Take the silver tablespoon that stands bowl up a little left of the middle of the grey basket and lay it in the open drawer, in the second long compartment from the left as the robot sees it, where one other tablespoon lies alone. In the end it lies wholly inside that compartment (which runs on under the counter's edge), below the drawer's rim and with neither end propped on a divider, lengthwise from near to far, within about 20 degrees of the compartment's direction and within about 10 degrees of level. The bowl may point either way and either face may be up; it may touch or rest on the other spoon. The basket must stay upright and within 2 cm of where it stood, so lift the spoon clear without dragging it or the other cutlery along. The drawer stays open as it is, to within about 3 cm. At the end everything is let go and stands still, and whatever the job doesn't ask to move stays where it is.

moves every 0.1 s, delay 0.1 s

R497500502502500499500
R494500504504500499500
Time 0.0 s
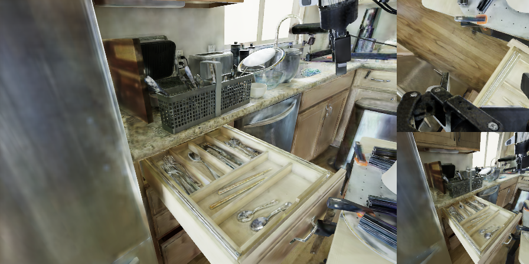C528 R597531391535593512465525410088e673450318

R485501508509500498500
R477501513514500497500
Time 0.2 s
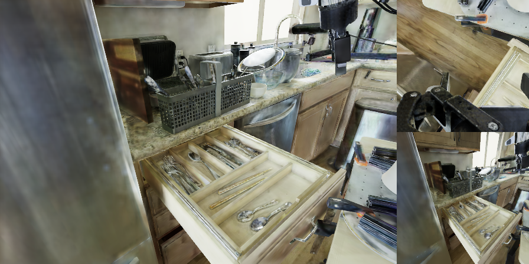C528 R596531391534593514465526410088e673449318

R465502521521500495492
R456502527526499493492
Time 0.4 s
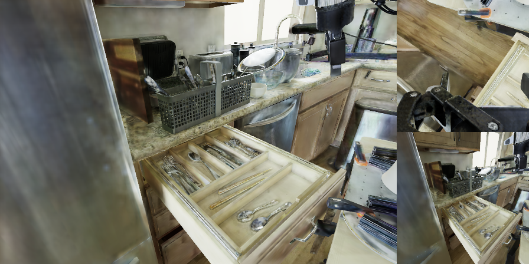C528 R593531392534592520466532412088e671449318

R444502532529497494486
R435501535530496495493
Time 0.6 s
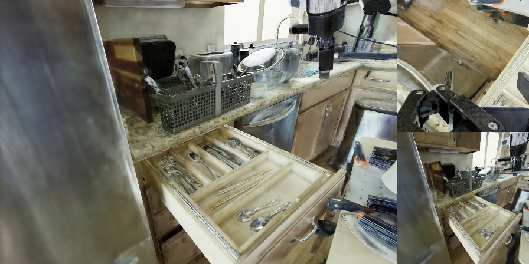C528 R587532395536587533467545417080e667446318

R426501537530493499488
R421501537528491503494
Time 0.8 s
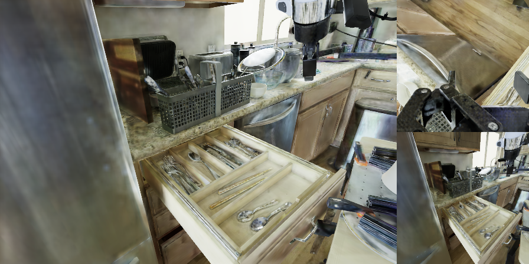C528 R578532399535580548471558424074e659443319

R417502536525489508487
R416502534522487512493
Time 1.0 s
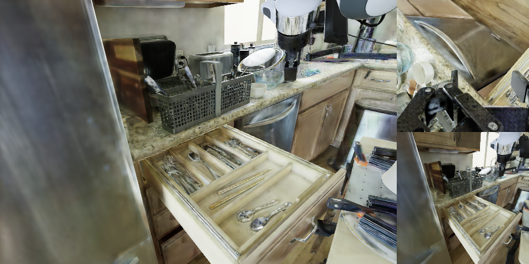C528 R566532404531572562473569433068e651441321

R418502532518486517487
R420502529515485520494
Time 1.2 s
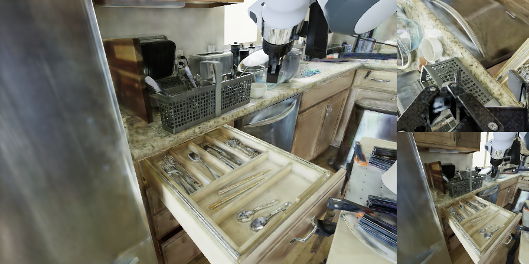C528 R554533409521566572473574439061e644439324

R424502526511485524489
R428501523508486526494
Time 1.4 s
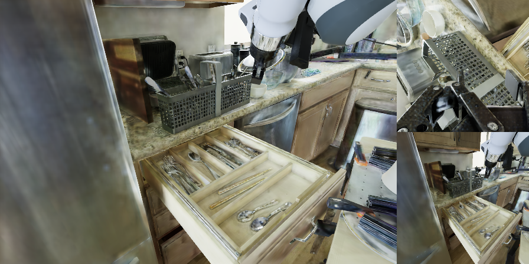C528 R543534412507562578470576442055e639438326

R433501519505487528490
R436501517503487529495
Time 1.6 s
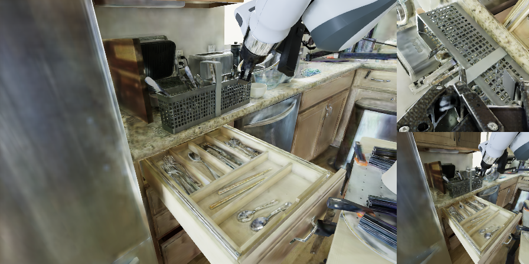C528 R532534415492559581464574443050e635437328

R441502514500489529492
R445503512498490529500
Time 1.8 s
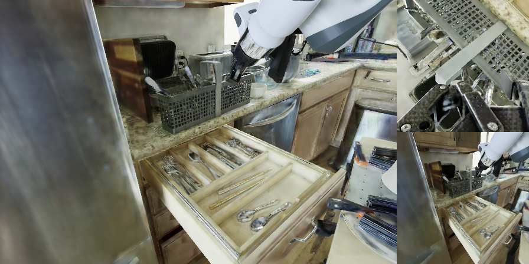C528 R524534417478554581457569442045e631437331

R452502510497491525495
R457502508497493522500
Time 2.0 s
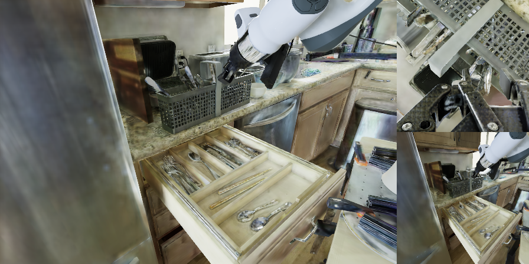C528 R517534419466550579451563439042e628437335

R466501506497494516500
R472500504498496513500
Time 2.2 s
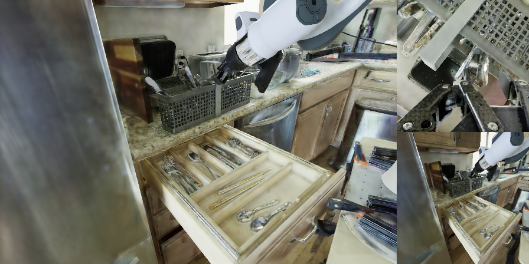C528 R512535420458547578447557437040e625436339

R480498503498497508500
R486497503499498505500
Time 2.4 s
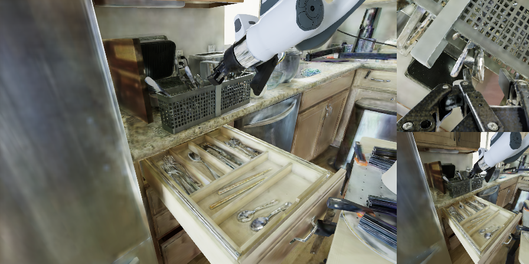C528 R509536420454546576445553435040e624436342

R490496503500499503500
R492496503
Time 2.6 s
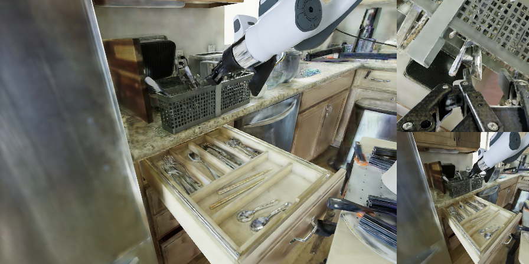C528 R508536420454546575445551434040e624436343

R493496503
R493496503
R493496503
R493496503
R493497503
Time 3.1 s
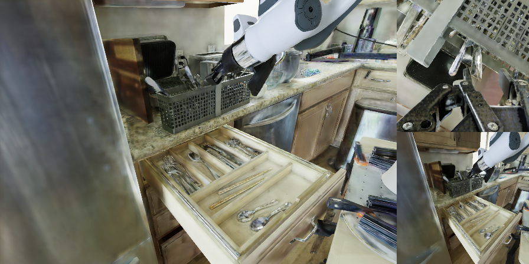C528 R508536420453546575444551434040e623436343

R494497503
R495499502
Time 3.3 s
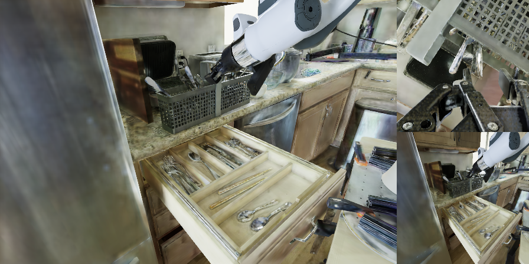C528 R508535420453545575444551434040e623436343

R496500502
R497500501
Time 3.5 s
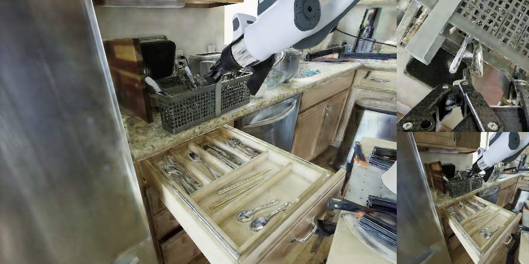C528 R507535420453545575444551434040e623436343

R497500501
R497500501
R497500501
R498500502
R498500502
R498501502
R498501501
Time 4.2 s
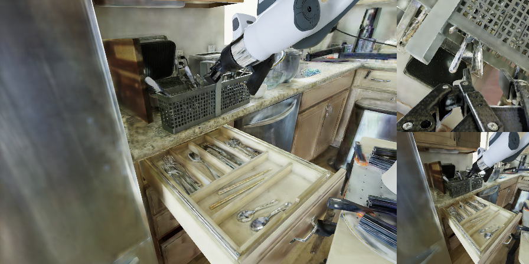C528 R507535421452545575444551434040e623436343

R498500501
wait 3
R497502505
R495504509
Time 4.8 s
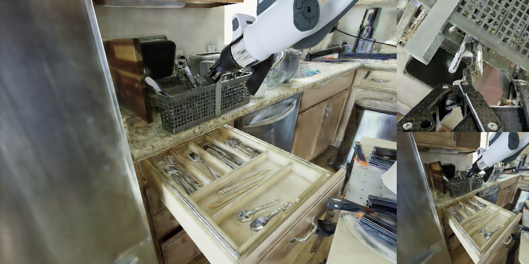C528 R507535421452545575444550434040e623436344

R491510519
R486514527
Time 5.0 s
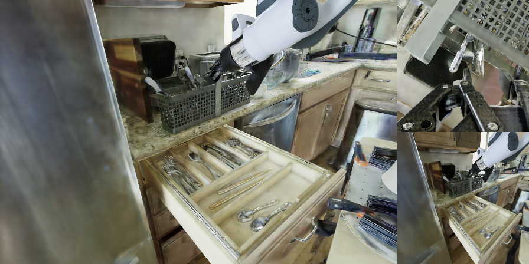C528 R506535422452545576444551434040e622436345

R483519532
R480522533
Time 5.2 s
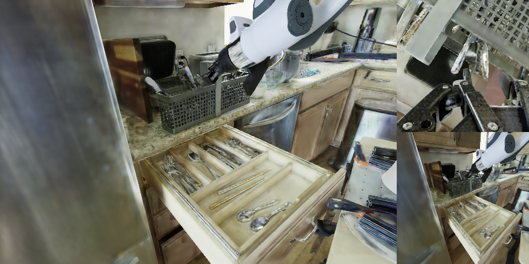C528 R505536426452544576444551435040e621437349

R481522530
R482520526
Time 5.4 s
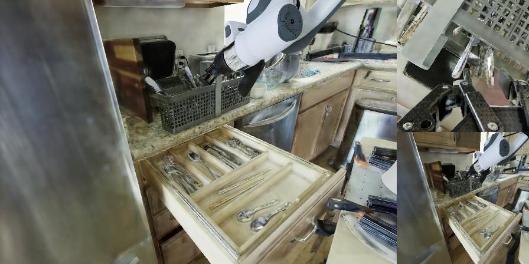C528 R502539430452544576444551435040e618438356

R487514518
R491509511
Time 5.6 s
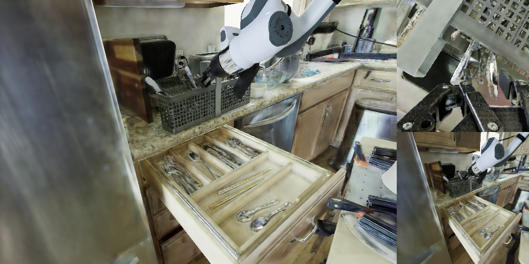C528 R500542434452545576443550435040e616439362

R495504506500500499460
R498501502501500499460
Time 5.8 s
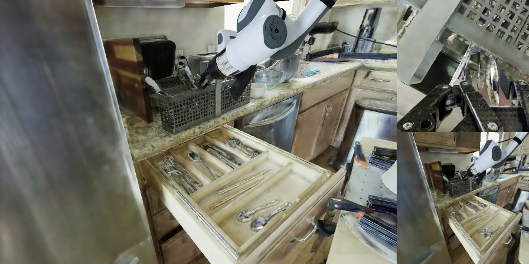C528 R498543436452545575443549434040e614440365

R500499501502499498460
R500499500502499498477
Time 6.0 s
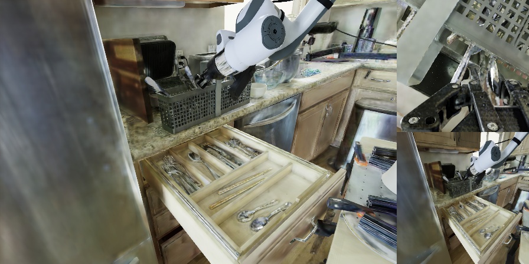C528 R498543437452545575443549434015e614441366

R501500499501499498493
R500500498501499498493
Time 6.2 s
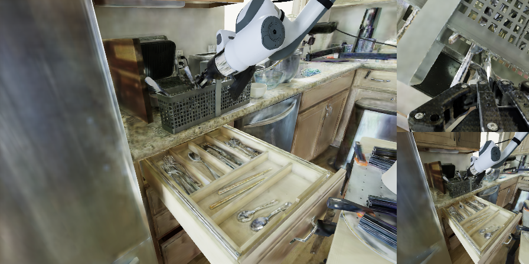C528 R498543437452545576442549435007e614441366

R500500498501499498493
R500500498
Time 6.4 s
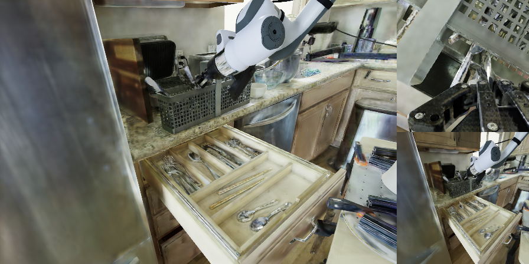C528 R498543437452545576442549435007e614441366

R500500498
R500500498
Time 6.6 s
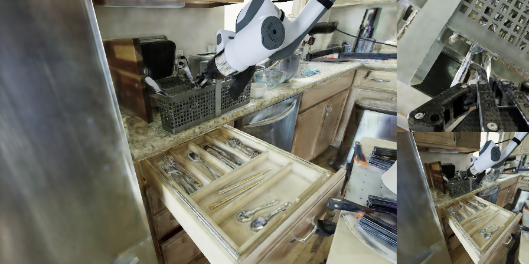C528 R498543437452545576442549435007e614441366

R500500498
R500500498
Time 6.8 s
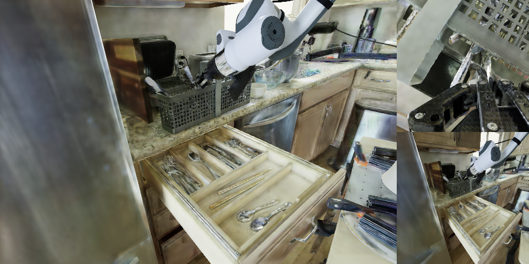C528 R498543437452545576443550435007e614441366

R500500498
hold
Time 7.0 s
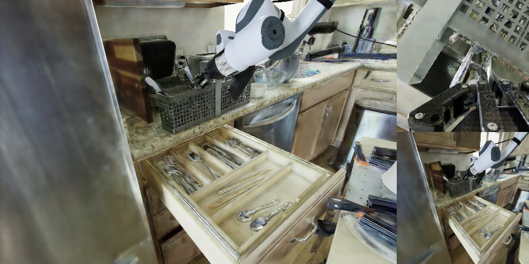C528 R498543437452545576444550435007e614441366

hold
hold
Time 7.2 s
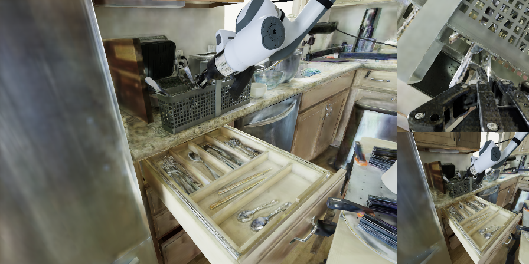C528 R498543437452545576444551435007e614441366

R500496498
R500493497
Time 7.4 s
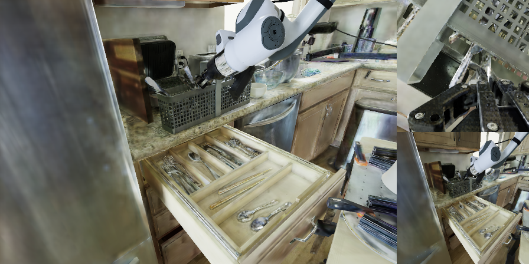C528 R498543437452545576444551435007e614441366

R498480495
R497467493
R496448489
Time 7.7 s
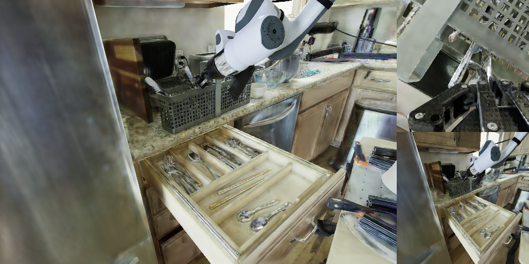C528 R497542437452545575445551434007e614440365

R496433487
R497423485
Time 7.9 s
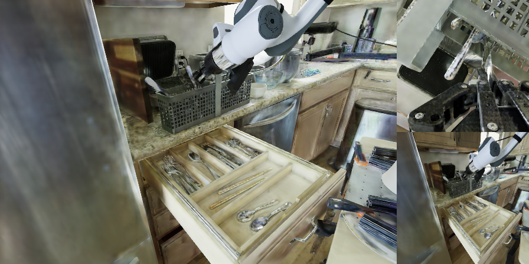C528 R496537435452546575445551434007e615440363

R499419485
R502424486
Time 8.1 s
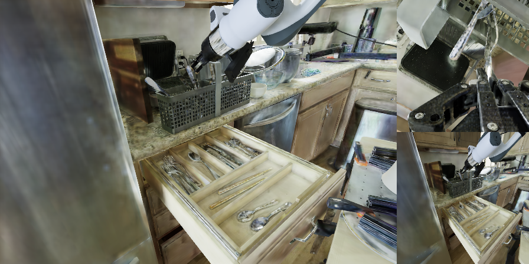C528 R493527433452547574445550433007e618438357

R504430488
R506446492
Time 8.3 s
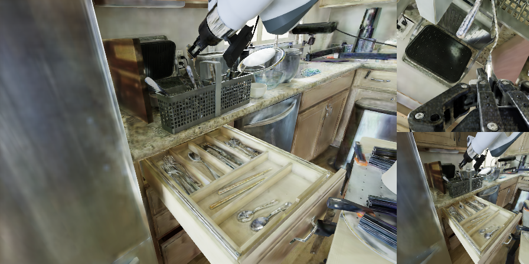C528 R492516431452546574445550433007e620437351

R507460495
R507477498
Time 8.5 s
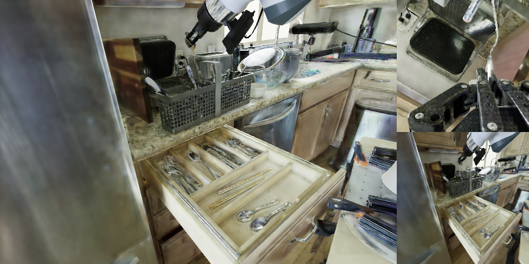C528 R492507429451545575445551434007e623436347

R508489500
R507495501
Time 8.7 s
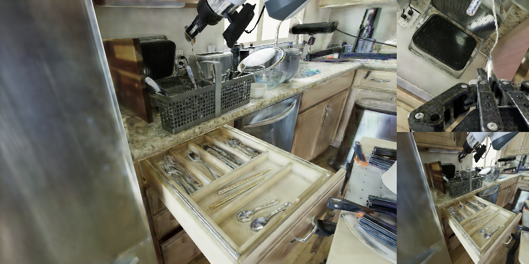C528 R492504429451545575445551434007e624436345

R507496501
R507496501
